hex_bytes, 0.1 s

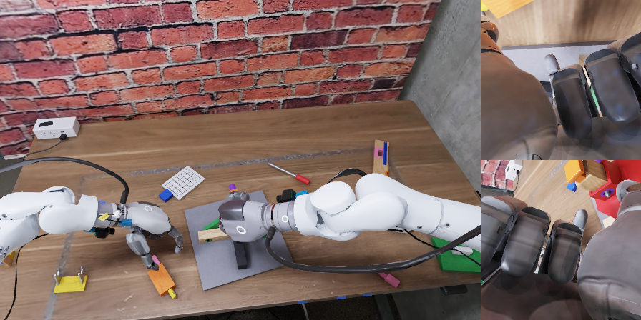R -6 679 423, -14 52 84, 99 1 16, 39, tips -60 -141 232, -57 -188 232, -26 -147 133, -5 -150 127, 11 -158 120. L -192 797 355, 3 96 -29, 63 21 75, 56, tips -80 135 218, -79 203 218, -34 149 119, -14 153 120, 4 157 115. Camera 873, 0 76 65, 100 0 0

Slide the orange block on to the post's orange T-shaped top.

8008008008008008008DF80080080080080080080080080080080080080080080080B7C88367A38BE85B5EF800800800800800800800800800800800800800800800
